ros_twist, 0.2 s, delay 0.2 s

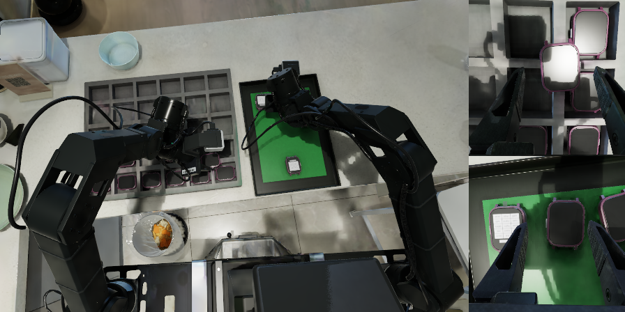R 494 -104 58, 61 -3 -79, -3 -100 1, 52. L 321 117 82, 2 -50 -87, -100 -6 0, 59. Camera 134 56 799, 25 -1 -97, -6 -100 0

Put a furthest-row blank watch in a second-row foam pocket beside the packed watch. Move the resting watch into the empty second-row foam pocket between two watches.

right_twist: {linear: {x: 0.000, y: 0.000, z: 0.000}, angular: {x: 0.00, y: 0.00, z: 0.00}}
right_gripper: {position: 0.053}
left_twist: {linear: {x: -0.001, y: 0.002, z: 0.000}, angular: {x: 0.00, y: 0.00, z: 0.00}}
left_gripper: {position: 0.060}
